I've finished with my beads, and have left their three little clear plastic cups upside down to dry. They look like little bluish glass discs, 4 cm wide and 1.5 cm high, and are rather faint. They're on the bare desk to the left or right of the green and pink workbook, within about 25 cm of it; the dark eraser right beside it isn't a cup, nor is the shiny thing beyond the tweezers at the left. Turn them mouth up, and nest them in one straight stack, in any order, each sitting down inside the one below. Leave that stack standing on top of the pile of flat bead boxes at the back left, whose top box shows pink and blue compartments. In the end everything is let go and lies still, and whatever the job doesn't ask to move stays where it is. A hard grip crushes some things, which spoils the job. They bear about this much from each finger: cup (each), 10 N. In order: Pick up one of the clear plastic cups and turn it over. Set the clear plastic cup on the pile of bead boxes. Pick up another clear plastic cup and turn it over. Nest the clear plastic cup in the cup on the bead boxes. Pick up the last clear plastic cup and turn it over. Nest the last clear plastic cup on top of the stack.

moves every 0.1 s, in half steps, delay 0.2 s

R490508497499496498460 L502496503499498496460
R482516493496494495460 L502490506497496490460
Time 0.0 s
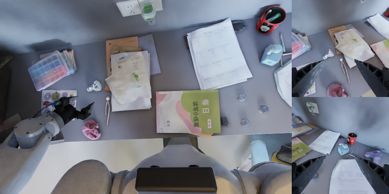C576 R619669287456556570584497554082e613594184 L400672271521581555594498466083e392570176

R460534488491488492473 L504480515494494479474
R444546480487482490492 L507472522491490472493
R426558476483476488500 L506464531489488466500
R419566474482472486500 L508458534488488459500
R412570471482470486500 L508456537488486459500
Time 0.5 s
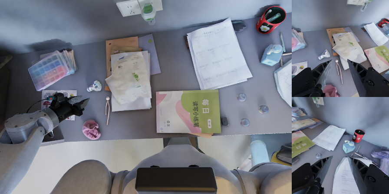C576 R608678283454566559576495565042e614593186 L402666274535579550593475475042e390572178

R412570471482472483500 L508456537487486460500
R412568471482472483500 L510456536488486459500
R410568471482470486500 L507458535488486459500
R419560474483474488500 L508464530489488463500
R429554476484476489500 L506468528490488467500
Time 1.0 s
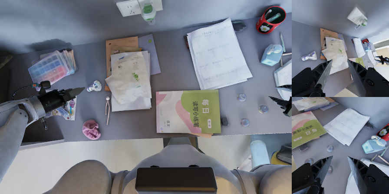C576 R588696276454581535556496583042e616593194 L405655282558566547578437492042e385578184

R449538483490482493500 L505478519492492476500
R464524490494488495500 L503486513496496485500
R482512493496496498500 L502494506498498494500
R492504496 Le500492507
Le499492506
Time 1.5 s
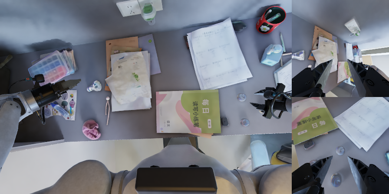C576 R577704273455587523545500589042e619594204 L406649286566557548565424501042e383581188

hold
hold
hold
R497506502500500500506
R494512505500500500506
R484524509
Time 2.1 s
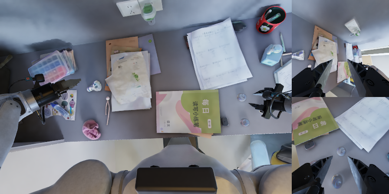C576 R576705273455587523545500589044e619595206 L406650286566558548565424501042e383580189

R478534514
R479536511
R482534509
R489528506
R494524502
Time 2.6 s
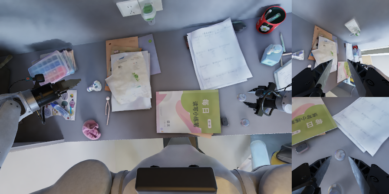C576 R572712276455586523546500589047e619597214 L406650286566557548565424501042e383580189

R497516500
R496512498
R497506500500500500495
R500502500500498500495
R500500500500500500495
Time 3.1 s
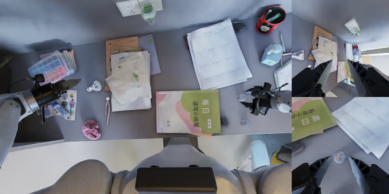C576 R571716276455587522545500589046e619598218 L406650286566557548565424501042e383580189

R500500500500500500495
R500498500500500500495
R500498500500500500495
hold
hold
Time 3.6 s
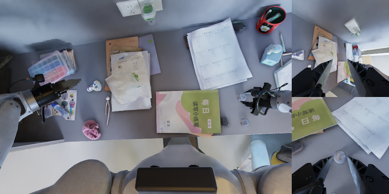C576 R571716276455587522545500589038e619598219 L406650286566557548565424501042e383580189

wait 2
R500496500
R500490500
R501480502
R500472503
R500468503
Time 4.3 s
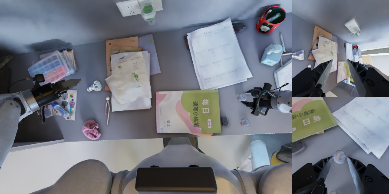C576 R571714276455587522545501589037e619598216 L406650286566557548565424501042e383580189

R501466502
R501474502
R502484503
R501494502
hold
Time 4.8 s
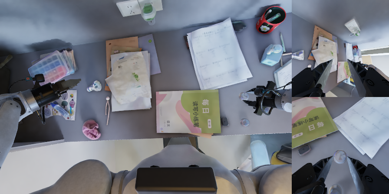C576 R571708276455587522545500589037e619596211 L406650286566557548565424501042e383580189

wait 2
R486492501501498504500
R474486502499498508500
R445472504496496518500
R422460507495494526500
R399448509494492535500
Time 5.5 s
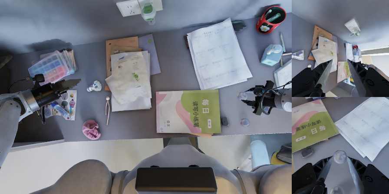C576 R566704276449584520544505590037e619597212 L406650286566557548565424501042e383580189

R387442511495490539500
R383442512495488539500 L507500500499498496506e502486509
R383442509492488539500 L515502496497498490506e501484512
R382442507492488539500 L529510488491494479500
R385444508495490539500 L540508490488490471500
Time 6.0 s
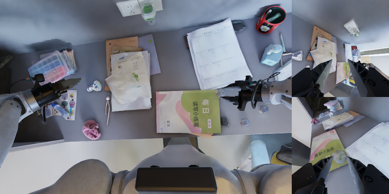C576 R538689279422561511532524592037e618599223 L407649286568555548562421502047e383579190

R384444506493490540500 L555514486486490465500
R384446503492488539500 L563514484487488460500
R381446503492486539500 L565516483484488457500
R380446501492488539500 L564514481483488458500
R382446500492488539500 L565514483483488458500
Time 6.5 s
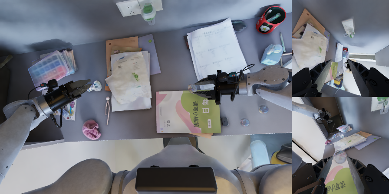C576 R508673282404529502513539591037e612604241 L421650284578535552531406517047e382579192

R382444500492488539500 L567514482484488457500
R380444501492488539500 L567514482484486457500
R380444498493488540500 L567514482484488457500
R393452499492488536500 L568512483487490460500
R405458497493490530500 L567510486486490463500
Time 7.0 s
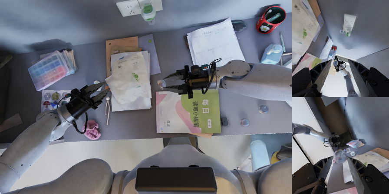C576 R479657284401492493490545589037e598615259 L437652281580511560490405531047e381584196

R432472500496494521500 L566504495488492471500
R455482497497494515500 L567500502491494479500
R479492499498498507500 L559494508496498488500
R490500497 L553492510
L537490512
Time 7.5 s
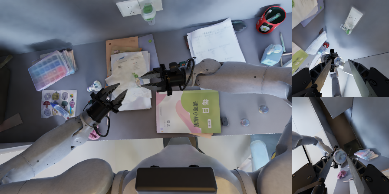C576 R464650284404475488477545586037e585623267 L452653281576498565467413536047e379591201

L526490508
L512496503
L506498501
hold
hold
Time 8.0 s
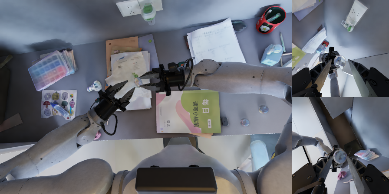C576 R463650284404475488477545586037e585624268 L457652282576498565466413537047e379593202

L507498502
L511498501
L520494503
L526492505
L524492505
L517494502
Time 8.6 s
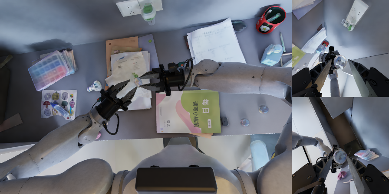C576 R463650284404475488477545586037e585624268 L461651283576498565467413537047e379594202

L508496501500500500495
L503498500500500500495
L500500500500500500495
L500500500500500500495
L500500500500500500495
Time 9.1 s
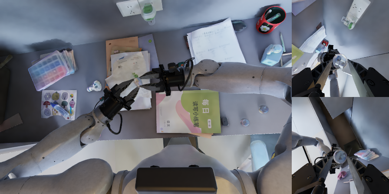C576 R463650284404475488478545586037e585624268 L463650283576498565466413537042e379594203

hold
hold
hold
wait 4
R500500500500500500511
R500500500500500500511
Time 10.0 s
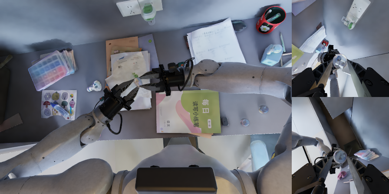C576 R463650284404475488478545586037e585624268 L463650283576498565467413537039e379594203

R500500500500500500506
hold
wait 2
R510498503 L490502497
R516498505 L481504495
R540504502502502493500 L457512493496500508500
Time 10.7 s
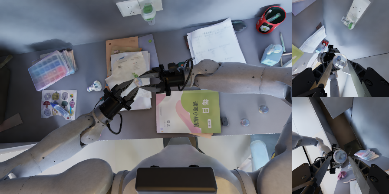C576 R464650284404475488477545586047e587623267 L463650283576497565466413536039e379593202

R560508499503502488500 L441518492494500515500
R588520496504506479500 L418520502492500526500
R605530490506508475500 L406522509488500534500
R619538487507510470500 L395518517486498541500
R622542485507510467500 L395518520486500544500
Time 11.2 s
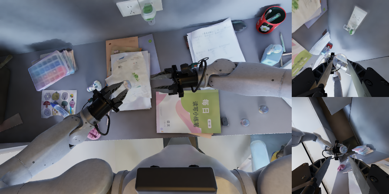C576 R480655282401489489485545588047e598616259 L447654283576515564481412543039e380585197

R622540485507510467500 L394514523487500545500
R622540485507512467500 L394514523485498547500
R622538485507512467500 L396514522486500544500
R623538484506512468500 L397514521486500544500
R622538482506512468500 L396518519484498545500
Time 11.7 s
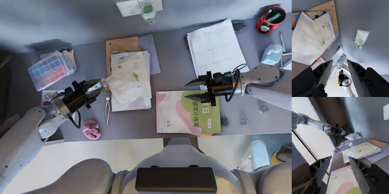C576 R511668276402521496505541591047e614604237 L420660287562552558516419556039e383575192

R619540482507512467500 L397516521484500545500
R619538482508510468500 L397516521486500544500
R621538480508510468500 L399516522486500544500
R621538483507512467500 L400518521484500542500
R619538482507512467500 L401516523484500542500
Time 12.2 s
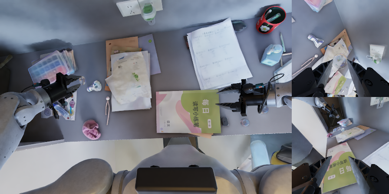C576 R541680269413550505523531593047e619597214 L393665292533581548546442567039e383575194

R620540479507510467500 L401518523484500542500
R621542478507510467500 L403518524484500542500
R621540478507510467500 L404518523484500542500
R619540477507510467500 L405518525486500541500
R613544479507510470500 L417518520487500535500
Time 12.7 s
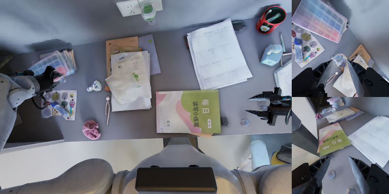C576 R572692263434574515537515592047e618592198 L365669297496594534564476573039e380584201

R607546478505510471500 L431516518488500530500
R581546478503506478500 L454512515493500520500
R558544483502504486500 L474506512497500512500
R530536492501502492500 L485502504498500507500
R510528497 L497500502
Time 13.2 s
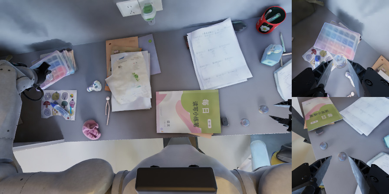C576 R597704259454586522545501590047e616590194 L349673300472593525567500574039e379596208

R500514500
R498504501
R497498502
R497498502
R497498502
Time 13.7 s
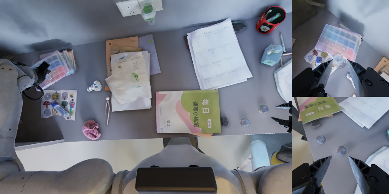C576 R598707258455587522545500590047e617591196 L348673300472593525567500574039e379598209

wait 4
L494506505
L489512509
R496504505 L479522519
R493508508 L471530528
R486520511 L467536533
R481528515 L466536534
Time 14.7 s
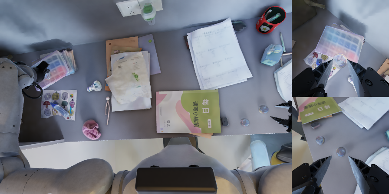C576 R597708259455586523545499589047e617592197 L343677303471593524567502574039e380604213

R482528509 L473532528
R486526505 L481530522
R493524500 L491524512
R494522499 L499520506
R496516498 L501512502
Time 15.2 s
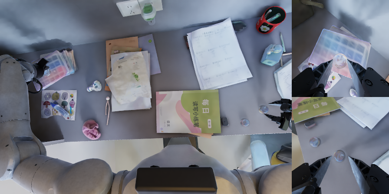C576 R594714262455586523545499589047e618594203 L336685309472593525567501574039e382612221

R496512498 L501508502e497490502
R499506498498500501495 L500506500502500499509e497488502
R499504496498500501495 L496498498500498500509
R499502496499500498495 L496498498500498500506
R499502496499500498495
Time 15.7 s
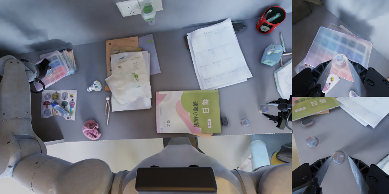C576 R593716262455586523545500589043e619595206 L336686309472593525567500575047e382612222

R500500497500498500495
R502500499500498500495
R500502497498500501495
hold
hold
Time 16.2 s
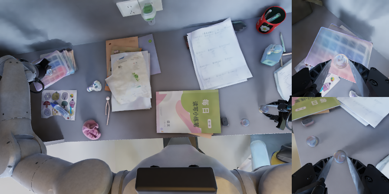C576 R594716262455586523545500589036e619595206 L336686309472593525567500575048e382612222

hold
R499496498 L500492500
R499492498 L500484500
R501480502 L500472500
R502470503 L501464502
R502466506 L500468503
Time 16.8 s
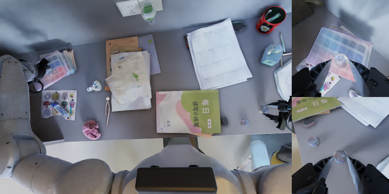C576 R593715261455587521544501590036e619594204 L337684309472593525566500575048e382612221

R502466506 L500474503
R501474504 L500486500
R501482504 L498492501
R501490504
R501494504 Le498488501
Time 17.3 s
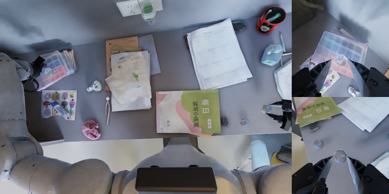C576 R593708261455587522545501589036e618593199 L336679309472593525566500575048e381610221

R502498503 Le498490501
R502498503 L497496500
R501498504
R501498504 L502504499
hold
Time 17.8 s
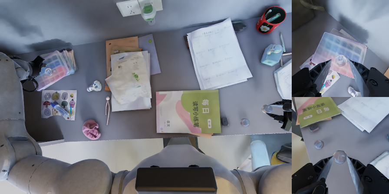C576 R593708261455587522545501589036e618592198 L336678310472593525566500575048e381609221

hold
hold
hold
hold
hold
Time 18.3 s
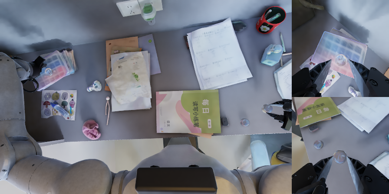C576 R594708262455586522545500589036e618592198 L336679309472593525567500575048e381609221

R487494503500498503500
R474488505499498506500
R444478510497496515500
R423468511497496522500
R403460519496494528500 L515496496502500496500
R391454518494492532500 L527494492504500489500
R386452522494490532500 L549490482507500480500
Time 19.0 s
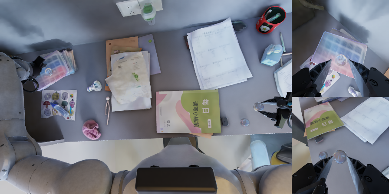C576 R578701264441579519542510590035e618593201 L338679310474593526566498575048e381607219

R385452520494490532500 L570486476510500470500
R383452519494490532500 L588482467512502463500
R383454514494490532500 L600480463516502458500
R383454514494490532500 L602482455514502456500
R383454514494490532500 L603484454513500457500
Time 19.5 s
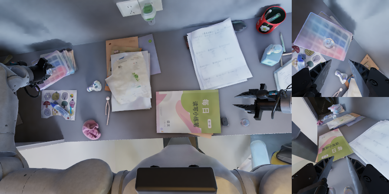C576 R549688270419558511531526592034e619596212 L359674305504592539561467572048e379597209

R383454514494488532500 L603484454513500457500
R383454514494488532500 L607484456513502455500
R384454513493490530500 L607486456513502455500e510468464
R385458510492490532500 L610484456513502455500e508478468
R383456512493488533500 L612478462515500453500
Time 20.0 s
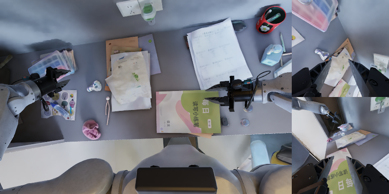C576 R519674275405531502515538591034e616601232 L388668296541575552539434564048e381582198

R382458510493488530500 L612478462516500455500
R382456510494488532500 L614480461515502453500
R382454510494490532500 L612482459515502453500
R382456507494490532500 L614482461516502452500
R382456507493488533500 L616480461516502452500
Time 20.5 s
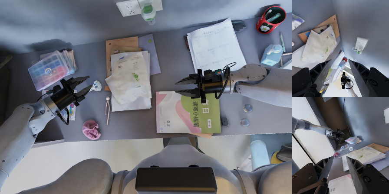C576 R490661281400501495496544590034e604610253 L416660288567541562506414551048e382581194

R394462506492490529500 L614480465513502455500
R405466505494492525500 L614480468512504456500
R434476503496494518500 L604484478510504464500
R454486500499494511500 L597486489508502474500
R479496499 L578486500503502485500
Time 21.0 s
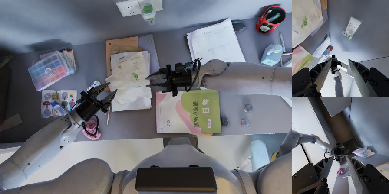C576 R466651284403477489479545587034e588620267 L444654281576504565472412538048e380587197

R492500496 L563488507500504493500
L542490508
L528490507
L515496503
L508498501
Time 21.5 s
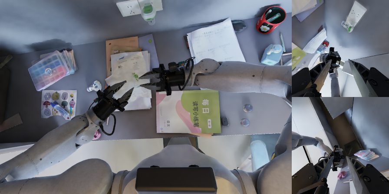C576 R464650284404475488477545586034e584622268 L457652282576498565467413537048e379593201

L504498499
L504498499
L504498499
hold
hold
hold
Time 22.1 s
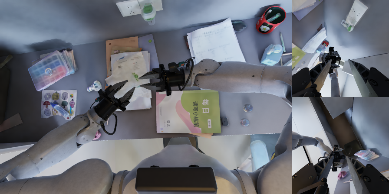C576 R464650284404475488477545586034e585622268 L458652282577498564467413537048e379593202

R513506497501502494514
R526512495501502492514
R560524492504504482508
R581534488505506474500
R609540487506510468500
R622546485508512464500
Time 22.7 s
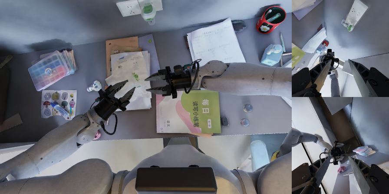C576 R473655281401487489484546588047e594617262 L458652282577498564467413537048e379593202

R629548487508512461500
R629546487508512461500
R627544488509514463500
R626544487508514464500
R627544485508514464500
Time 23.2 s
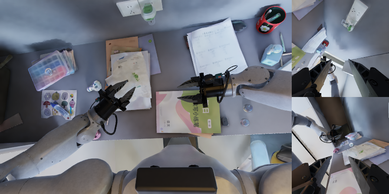C576 R504669275403523496506540591047e612604241 L458652282577498564467413537048e379593202

R627544485509512463500
R626544484508512464500
R625544482508514464500
R625546482509514463500
R625544482508512464500
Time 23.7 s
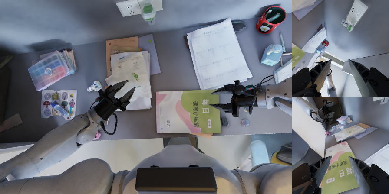C576 R536683269417555506526528593047e619597215 L458652282577498564467413537048e379593202

R625546479506512462500
R625548479506512462500
R620548479508512464500
R617552478506512465500
R591550481505510474500
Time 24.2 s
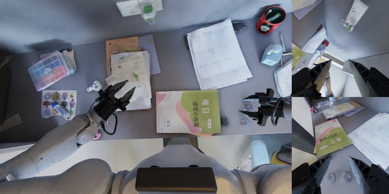C576 R568696264441579518540509591047e617594198 L458652282577498564467413537048e379593202

R568550483503506480500
R536540488500502490500
R514530495
R503516498
R502506499
